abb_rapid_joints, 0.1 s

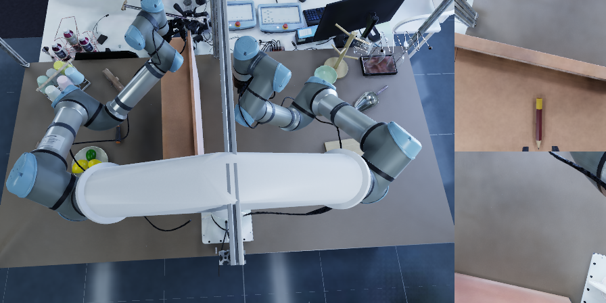R joints 52 -11 115 -163 123 123, 401 -93 553, -1 -1 -100, -97 -24 1, 48. L joints -70 -155 -86 -49 -132 47, 671 217 468, 0 0 -100, -97 -25 0, 26. Camera -170 -5 1633, 31 -1 -95, -6 -100 0
T_ROB_R: MoveAbsJ [52.3,-11.2,115.0,-162.6,123.1,123.2], vmax, fine, tool0;
T_ROB_R: g_MoveTo 47.9;
T_ROB_L: MoveAbsJ [-69.9,-155.3,-85.9,-49.3,-132.5,47.1], vmax, fine, tool0;
T_ROB_L: g_MoveTo 26.2;

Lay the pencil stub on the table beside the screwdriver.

T_ROB_R: g_MoveTo 48.1;
T_ROB_L: MoveAbsJ [-68.6,-156.1,-84.3,-50.9,-131.7,45.6], vmax, fine, tool0;
T_ROB_L: g_MoveTo 25.9;
